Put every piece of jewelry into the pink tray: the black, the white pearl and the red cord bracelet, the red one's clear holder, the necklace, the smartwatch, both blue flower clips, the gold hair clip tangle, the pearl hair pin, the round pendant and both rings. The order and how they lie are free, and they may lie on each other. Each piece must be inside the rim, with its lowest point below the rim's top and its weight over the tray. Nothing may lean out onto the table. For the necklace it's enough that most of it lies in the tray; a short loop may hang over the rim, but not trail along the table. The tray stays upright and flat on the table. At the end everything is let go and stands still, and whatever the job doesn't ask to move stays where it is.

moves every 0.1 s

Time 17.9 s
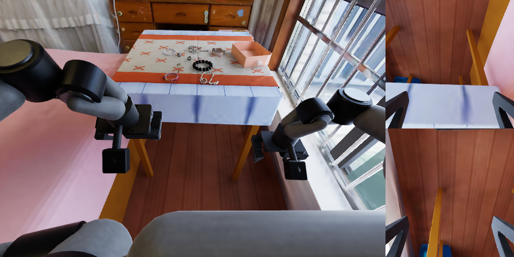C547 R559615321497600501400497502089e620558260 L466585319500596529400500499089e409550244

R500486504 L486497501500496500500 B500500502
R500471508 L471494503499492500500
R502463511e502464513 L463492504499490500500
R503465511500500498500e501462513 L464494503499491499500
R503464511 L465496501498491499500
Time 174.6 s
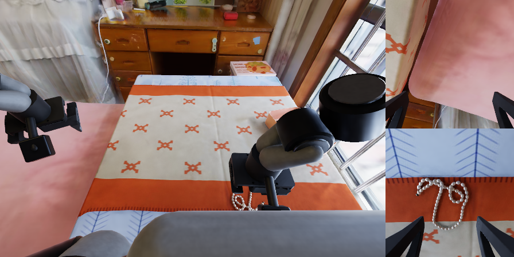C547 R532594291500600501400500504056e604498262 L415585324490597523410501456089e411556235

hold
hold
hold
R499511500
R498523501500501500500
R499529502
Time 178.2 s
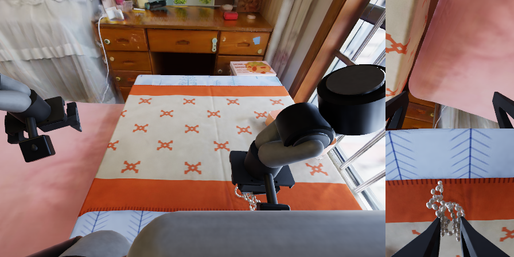C547 R531590290500600498400500505020e601494260 L415585324490597523410501456089e411556235

R500461503
R499462500
R499476499
R499490499e497494491
R499498498e497496496
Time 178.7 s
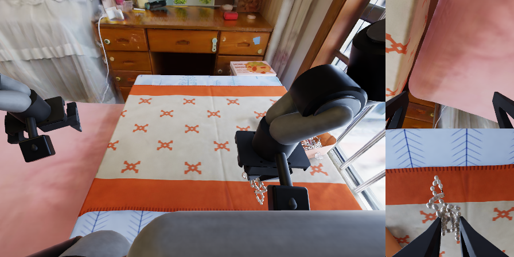C547 R532579291501600500400501506017e602491251 L415585324490597523410501456089e411556235

R499498498
R497498499500500501492
R497498499500500501495
R497499499500500501495
R498499499500500500495
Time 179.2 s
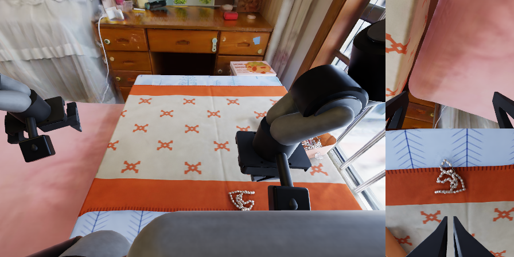C547 R532579291500600499400500506003e601491251 L415585324490597523410501456089e411556235

R499499499500500500495
hold
hold
hold
hold
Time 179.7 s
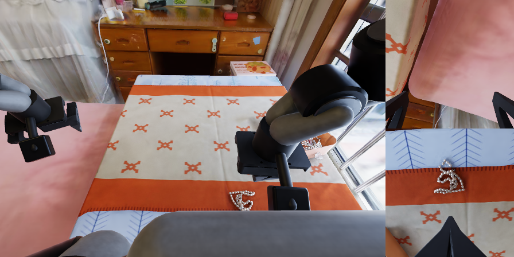C547 R531579291500600499400500506000e601491251 L415585324490597523410501456089e411556235

hold
hold
hold
hold
hold
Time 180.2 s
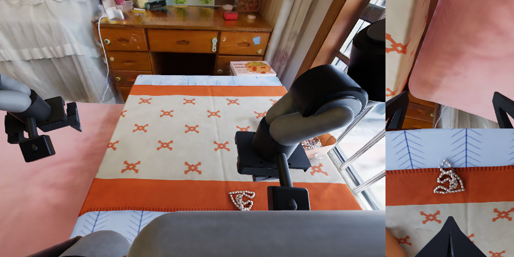C547 R531579291500600499400500506000e601491251 L415585324490597523410501456089e411556235

hold
hold
hold
hold
hold
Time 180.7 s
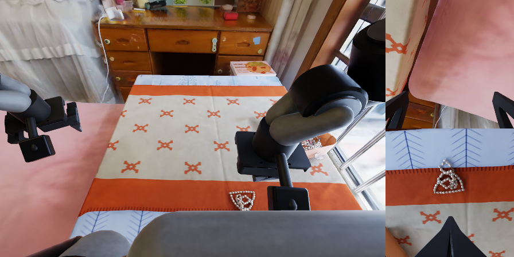C547 R531579291500600499400500506000e601491251 L415585324490597523410501456089e411556235

hold
hold
hold
hold
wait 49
R500503500500500500540
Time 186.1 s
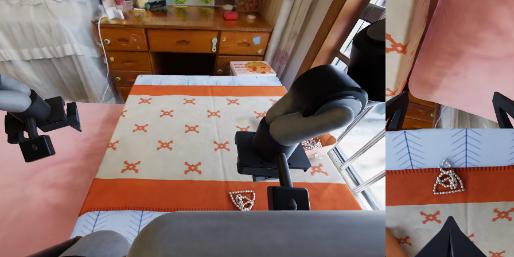C547 R531579291500600500400500506004e601491251 L415585324490597523410501456089e411556235

R500507500500500500540
R500515499500499500540
R500521497500497500533
R501529496499497500520e491498517
R501533496499497501509e489498522
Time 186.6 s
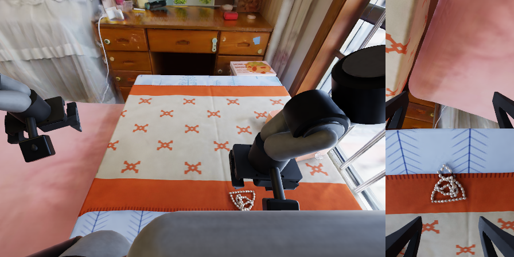C547 R532589290500600499400500504061e600491256 L415585324490597523410501456089e411556235

R502535499
R501533502500497500500
R502534498
R501533498
R500527498
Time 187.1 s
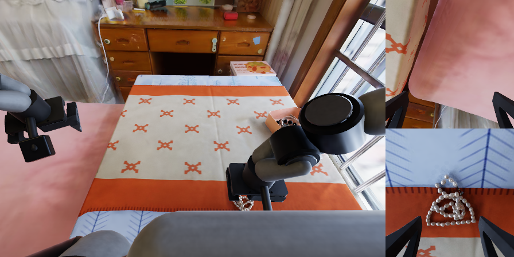C547 R533604290500600500400500502061e596494268 L415585324490597523410501456089e411556235

R500521498
R500512499
R500507499
R500503500e504506503
R501503500e504505502
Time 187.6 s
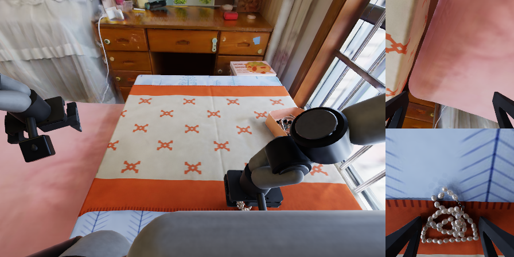C547 R532609290500600500400500501061e595497273 L415585324490597523410501456089e411556235

R500501500500500500495
R501500501500500500495
R501500501500500500490
R501500501500500500490
R500500501500500500490
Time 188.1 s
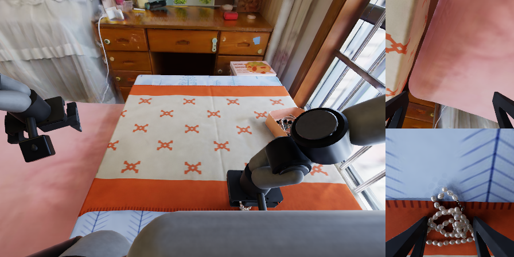C547 R532609290500600500400500501047e596498273 L415585324490597523410501456089e411556235

R500500500500500500490
R500500500500500500490
R500500500500500500490
R500500500500500500490
R500500500500500500490
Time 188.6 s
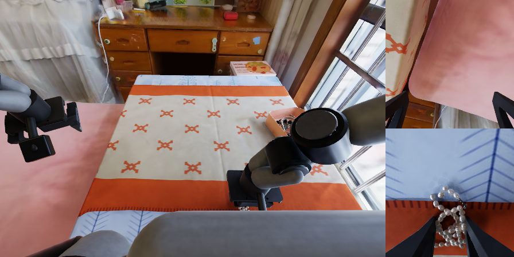C547 R532609290500600500400500501028e596498273 L415585324490597523410501456089e411556235

R500500500500500500490
R500500500500500500490
R501500500500500500490
R500500501500500500490
R500500501500500500495
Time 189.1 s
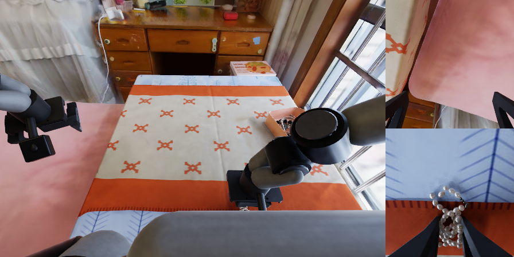C547 R532609290500600500400500501023e596498273 L415585324490597523410501456089e411556235

R500500501500500500495
R501496500500500500495
R501492500500500500505
R500478500
R500467501
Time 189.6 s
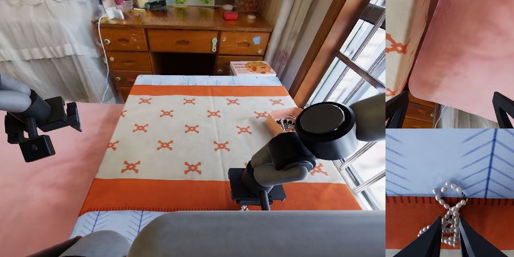C547 R533605290500600499400500500018e597496269 L415585324490597523410501456089e411556235

R499460502501500500505
R500462500
R500462500501501500505
R500462499500501500505
R499461500
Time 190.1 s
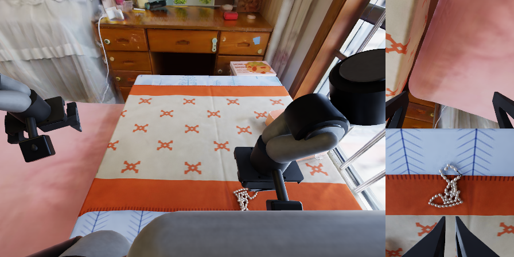C547 R533587290500600499400500501010e600491255 L415585324490597523410501456089e411556235

R499462500501500500505
R500477500
R500491500501500500505
R500498498499500500505
R500498498
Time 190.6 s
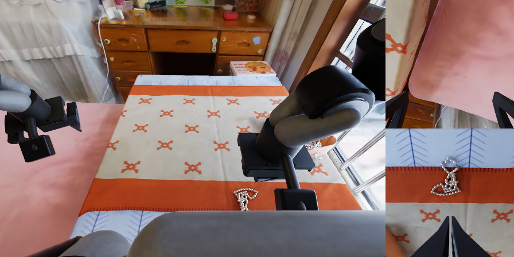C547 R533579290500600501400500501002e600490249 L415585324490597523410501456089e411556235

R500498498499500500505
R500498499
R499499499500500500505
R499499499
hold
R500512499500500500535
R500526499500500500535
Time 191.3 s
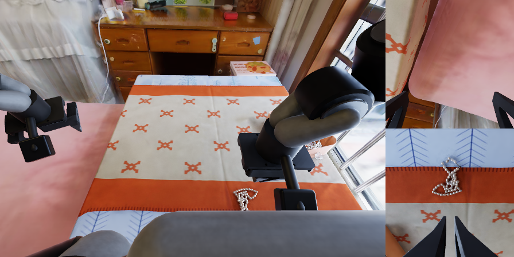C547 R533581291500600501400500502019e600490250 L415585324490597523410501456089e411556235

R499536496499499500525
R496537493499498500506
R496536494
R497533493499498501500
R497523495
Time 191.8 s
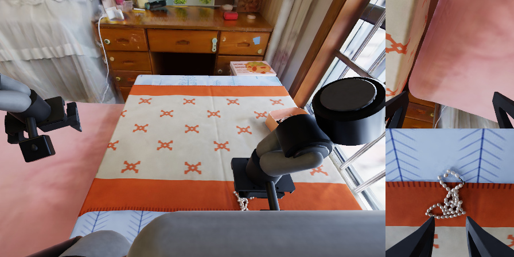C547 R533597289501600500400501501033e598493262 L415585324490597523410501456089e411556235

R498519496e493502517
R499518499e493503516
R500517498
R499514499
R499512499
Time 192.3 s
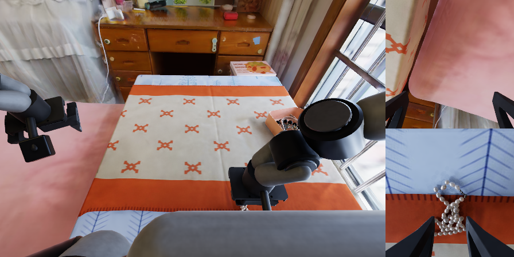C547 R532605289501600500400501501033e596495269 L415585324490597523410501456089e411556235

R499510499
R499508499
R500507499
R500507500
R500506499
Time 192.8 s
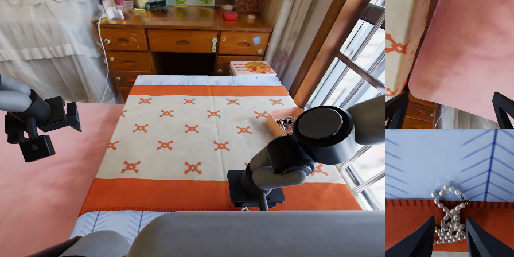C547 R532607289501600500400501501033e596496271 L415585324490597523410501456089e411556235

R499506499
R499506499e503507505
R500504499e504506504
R500502499
hold
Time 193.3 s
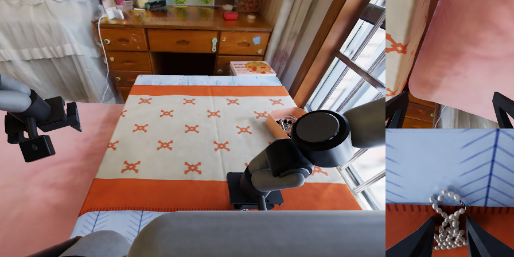C547 R532609289500600500400500500033e596498273 L415585324490597523410501456089e411556235

hold
R500502499
R499503499
R499503499
R500503500
R500502500500499500495
R500502501500499500495
R501502500500499500495
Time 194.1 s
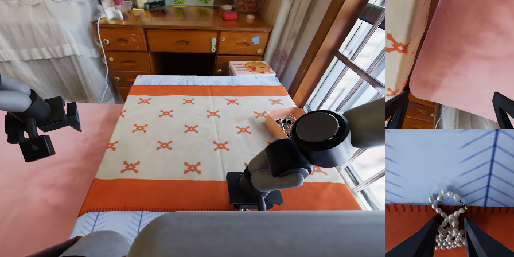C547 R532609289500600500400500500030e596498273 L415585324490597523410501456089e411556235

R501503500500500500492
R501502501501500500495
R501502500500499500492
R501502500500499500492
R501502500500500500495
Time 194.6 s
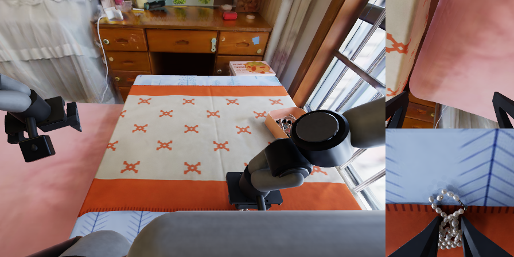C547 R532609289500600500400500500023e596498273 L415585324490597523410501456089e411556235

R501502500500500500495
R501502500500500500506
R501502500
R501502500
R501502500
R501502500
R501502500
R501502500
R501502500
R501502500
R501502500
R501502500
R501502500
R501502500
R501501500500499500490
R501500500
hold
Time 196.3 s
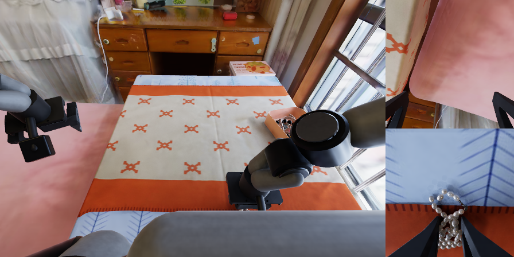C547 R532609289500600500400500500023e596498273 L415585324490597523410501456089e411556235

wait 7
R501499500
R501497500
R501498500
R500498499
R499498498
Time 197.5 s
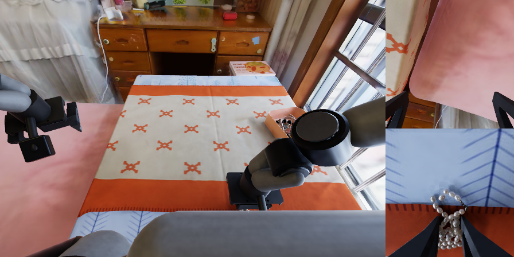C547 R532609289500600499400500499023e596498273 L415585324490597523410501456089e411556235

R499499498
R498499498
R498498498
R499499498
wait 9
R500500500500501500488
R500500500500501500493
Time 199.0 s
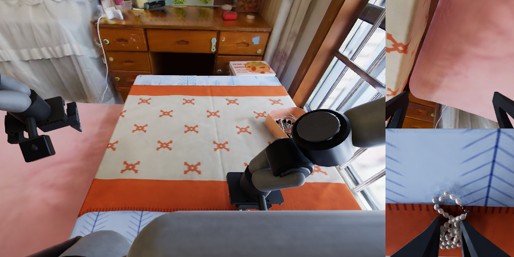C547 R532609289500600500400500499021e596498273 L415585324490597523410501456089e411556235

R500500500500500500493
R500500500500500500493
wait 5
R500498500
R500496500
R500494500
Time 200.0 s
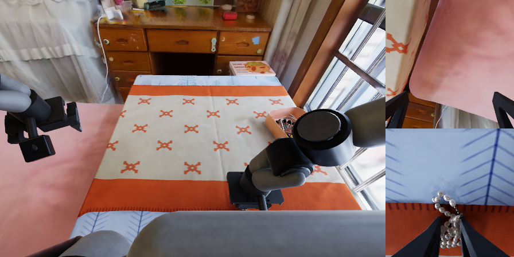C547 R532608289500600500400500500020e596498272 L415585324490597523410501456089e411556235

R499493500
R499491500
R499488500500500500492
R499491501501500500495
R499495501501500500495
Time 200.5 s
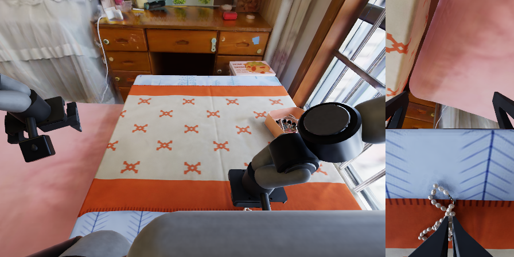C547 R532605288500600499400500500004e597496269 L415585324490597523410501456089e411556235

R499498501
R499498501
R499498501
R499498501
R499498501
R499498501
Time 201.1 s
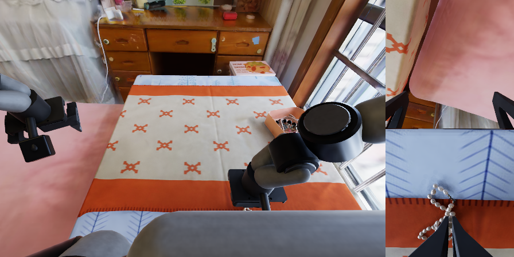C547 R532605288500600500400500500004e597496269 L415585324490597523410501456089e411556235

hold
hold
hold
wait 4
R500490500500500500505
R500481500
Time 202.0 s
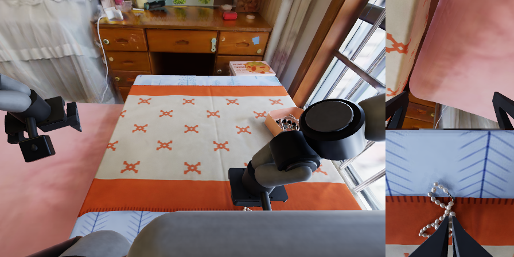C547 R532603288500600499400500500004e598495267 L415585324490597523410501456089e411556235

R500472502
R501469502
R501467502
R501467502
R502468503
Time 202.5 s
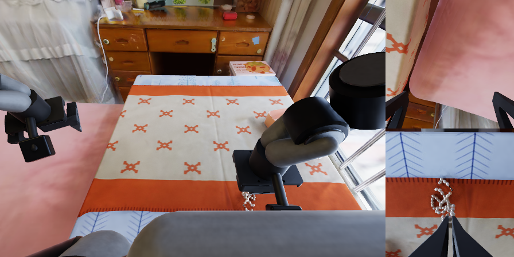C547 R532587289500600499400500500004e600491255 L415585324490597523410501456089e411556235

R502468503
R504468505e497491477
R506468507e496492478
R509468511
R509469511
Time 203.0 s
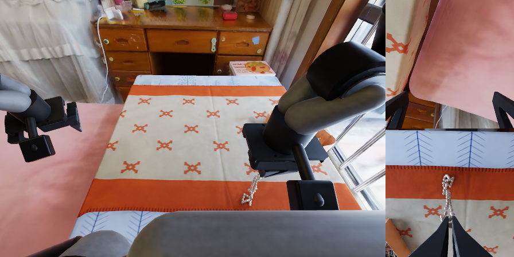C547 R534571290500600499400500499004e600488244 L415585324490597523410501456089e411556235

R512471513
R512471513
R513471513
R513471513
R514473513
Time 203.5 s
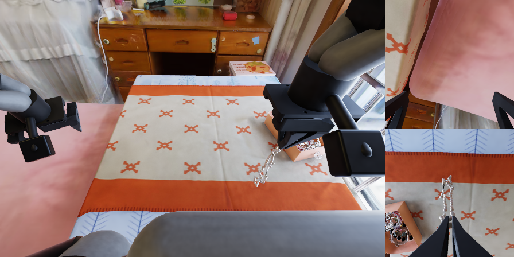C547 R540557296500600499400500499004e601489240 L415585324490597523410501456089e411556235

R513473513
R508484509
R503494504
hold
hold
